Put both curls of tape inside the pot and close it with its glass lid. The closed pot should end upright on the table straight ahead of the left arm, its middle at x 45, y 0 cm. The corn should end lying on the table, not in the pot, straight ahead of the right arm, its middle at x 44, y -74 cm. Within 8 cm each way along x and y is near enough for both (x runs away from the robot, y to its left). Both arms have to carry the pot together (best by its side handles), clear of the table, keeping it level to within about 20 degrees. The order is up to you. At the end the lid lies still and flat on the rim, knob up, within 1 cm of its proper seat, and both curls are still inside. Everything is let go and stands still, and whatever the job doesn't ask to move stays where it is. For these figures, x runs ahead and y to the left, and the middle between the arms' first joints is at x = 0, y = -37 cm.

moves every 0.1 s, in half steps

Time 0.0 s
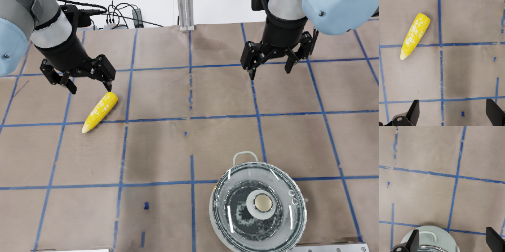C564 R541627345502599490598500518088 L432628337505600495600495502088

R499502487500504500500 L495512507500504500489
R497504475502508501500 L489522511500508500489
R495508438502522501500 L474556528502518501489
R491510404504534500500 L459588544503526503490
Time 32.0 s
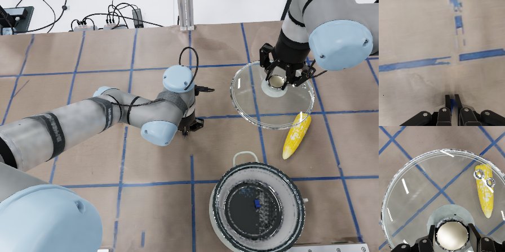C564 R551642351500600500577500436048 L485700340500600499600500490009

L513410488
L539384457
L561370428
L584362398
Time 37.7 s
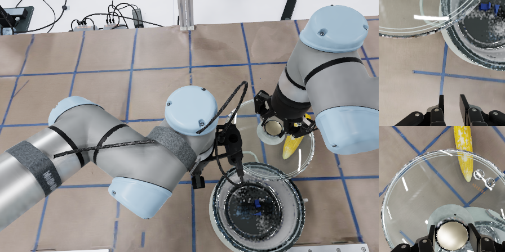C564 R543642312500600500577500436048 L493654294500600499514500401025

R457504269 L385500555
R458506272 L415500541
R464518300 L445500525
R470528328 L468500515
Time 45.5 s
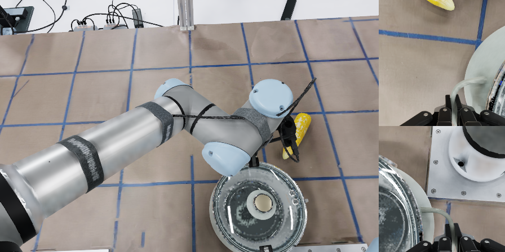C564 R542674234526597504514500401009 L531675311500600500514500401008

R497448501 L497446501
R496426500 L497424503
R478422511500494500492 L465418512500494500492
R463424522500488500492 L432420518500488500492
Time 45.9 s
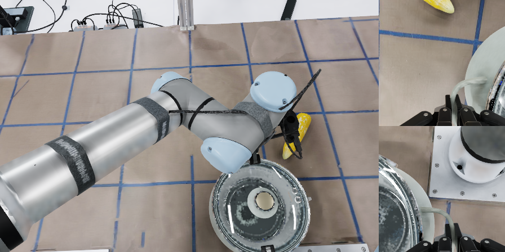C564 R541667235526597504515501401009 L529668311500600500515500401008

R436444541500480500492 L380438530500478500492
R416462554498470499492 L338458538500472500492
R398480567498466499492 L305476545500466500492
R386490575498462499492 L287488548500462500492
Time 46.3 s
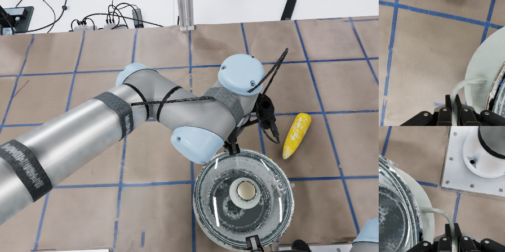C564 R532661241525597507525501403009 L512662316500600500525500403008

R382498580498460499492 L280494548500460500492
R378502583500460500492 L277496546500460500492
R375502586500460500492 L276498544500460500492
R374504588500460500492 L276498544500460500492
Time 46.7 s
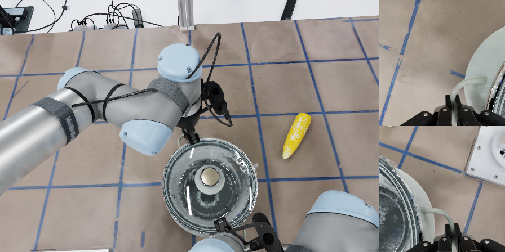C564 R517661251523597511540500409009 L486661321499600500541500409008

R373504591500460500492 L277498540500460500492
R372504593499460497492 L277498540500460500492
R371504595499460497492 L279500536501460498492
R371504597499458497492 L279500534501460498492
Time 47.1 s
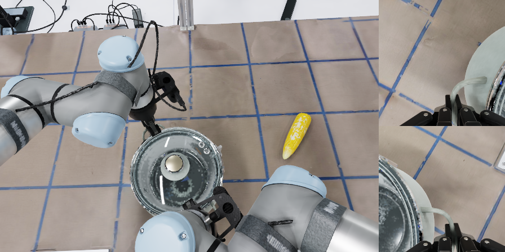C564 R502661262522597515555500416009 L459661326500600500555500417008

R370504599500458500492 L282500533501460498492
R367504600500458500492 L283500531500460500492
R367504602500460500492 L286498528500460500492
R364504603500460500492 L286498528500460500492
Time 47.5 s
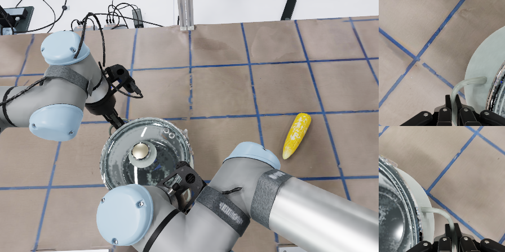C564 R486661275519597518568500427009 L433661331500600500568500427008

R363504605501460498492 L288498525500460500492
R362504606501460498492 L288500523500460500492
R360504608499460497492 L291500522500460500492
R359504609499460497492 L292500520500460500492
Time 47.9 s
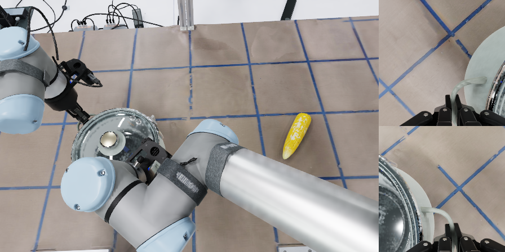C564 R469661287516596521579500439009 L408661334500600500580500439008

R357504611498460499492 L294500519500460500492
R355502614500460500492 L296500519500460500492
R352504615500458500492 L297500518500458500492
R352504617500458500492 L299500516500458500492
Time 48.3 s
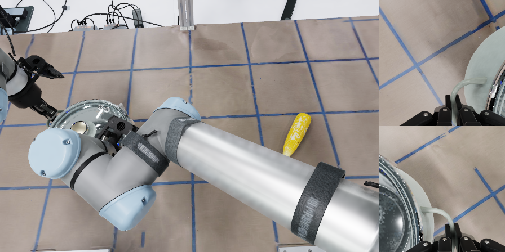C564 R451661301512597523589500454009 L383661336500600500589500454008

R364516609500462500492 L318512513500462500492
R376528599500466500492 L338524512500466500492
R409552571500476500492 L382548509500476500492
R439572549500484500492 L422568507502484501492
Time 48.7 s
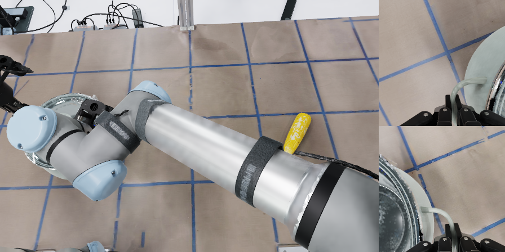C564 R436664312508597525594500467009 L364664338500600499594500467008

R465574529500492500492 L453570505502490501492
R483570517 L475568503
R494558509 L488556502
R500546506 L494546500
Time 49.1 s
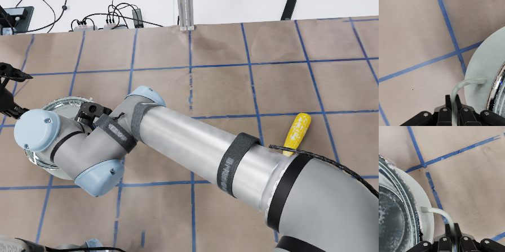C564 R433672315508597525595500469009 L360672338500600500595500469008

R503534503 L498532499
R504522501 L498520499
R504514501 L500512500
R504508501 L500506500
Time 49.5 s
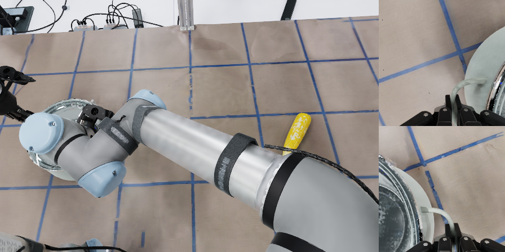C564 R433674315508597525595501469009 L360675338500600500595500470008

R504506501
R504506501
R504504501
R504504501
R504506501 L501504498
R504508501 L501506498
R504508501501500498514 L501506498500500500514
R504508501501500498513 L501506498500500500513
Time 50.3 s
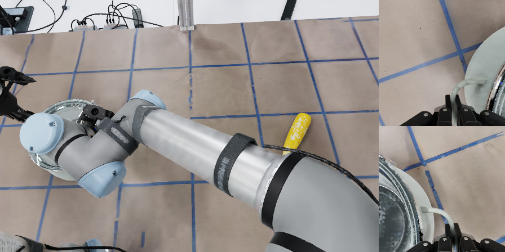C564 R433675315508597525595500469009 L359675339499600500595501470008

R504506501501500498513 L501504498500500500513
R504506501501500498513 L501504498498500499513
R503506499500500500506 L503504499
R503506499 L503504499
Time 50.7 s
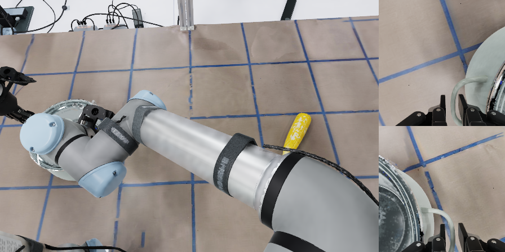C564 R433675315508596525595500469021 L359675338499600500595501470021

R503506499
R503504499
R503504499
R503504499
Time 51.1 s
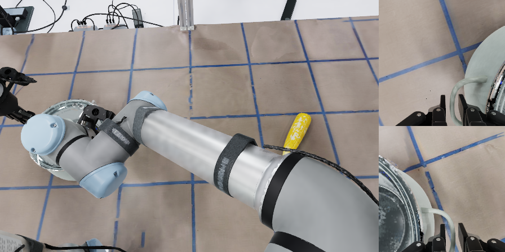C564 R433675315508596526595501469021 L360676338500600499595500470021

R503504499
R503502499
L498498499
R503500499 L498496499
R502484494 L498484499
R500470489 L500474500
R496424479 L500440500
R489378470 L500412500
R499334461488500504500 L493374497
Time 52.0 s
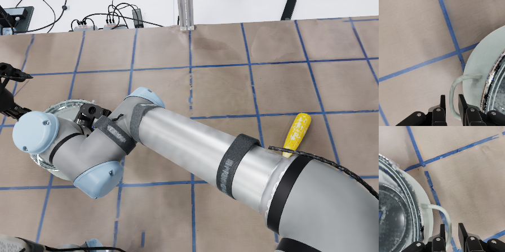C564 R433669313508597525595500469022 L360670339500600499595500470021

R512306453477500508500 L487344495
R529310455465500512500 L470334488
R543320461457500515500 L453332483
R542356470460500514500 L447350481
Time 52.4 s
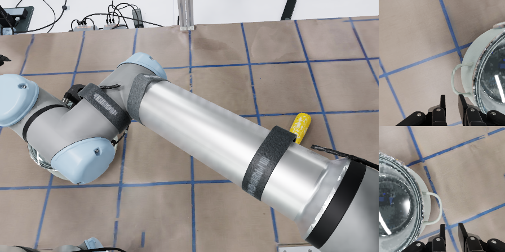C564 R435648308505599513595499469022 L356651338500600499595500470021

R537388478465500512500 L444370480
R525424486477500508500 L454400481
R516452493487500506500 L463426485
R508472497494500504500 L476452490
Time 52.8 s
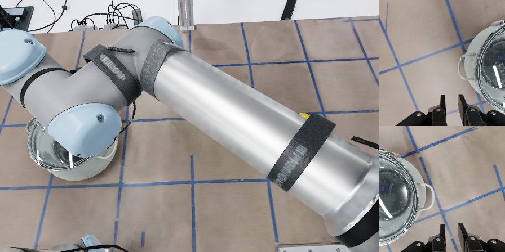C564 R439638306501600501595499469022 L351638336500600499595500470021

R504482500 L485472494
R502488501 L493486497
R502490501 L496492499
R500492500 L499496497
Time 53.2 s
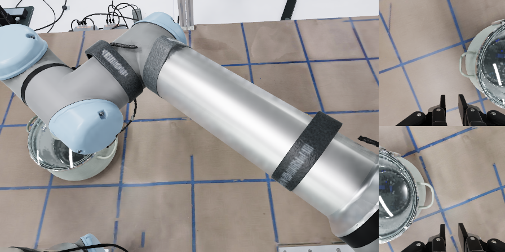C564 R439637306500600500595500469022 L349636335500600499595500470021

R500494500
hold
hold
hold
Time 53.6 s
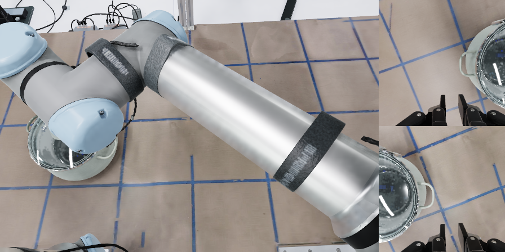C564 R439636306500600500595500469022 L349635335500600500595500470021

hold
hold
hold
hold
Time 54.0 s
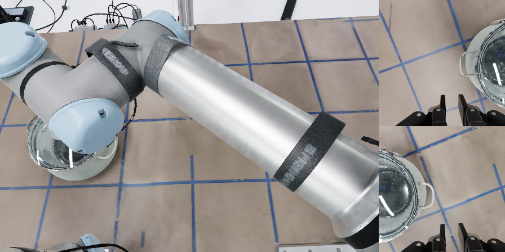C564 R439636306500600500595500469022 L349635335500600499595500470021

hold
hold
hold
hold
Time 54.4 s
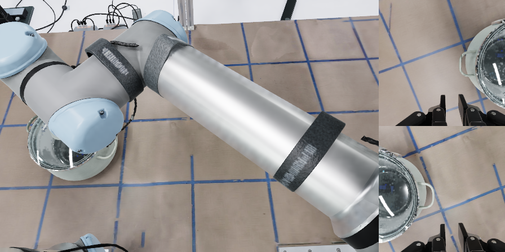C564 R439636306500600501595500469022 L349635335500600500595500470021

hold
hold
hold
hold
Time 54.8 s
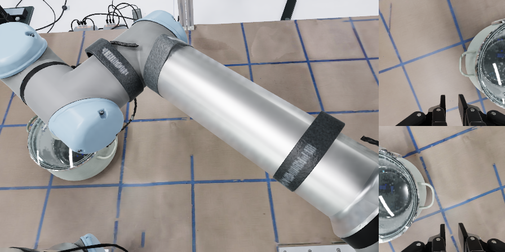C564 R439636306500600501595500469022 L349635335500600500595500470021

done
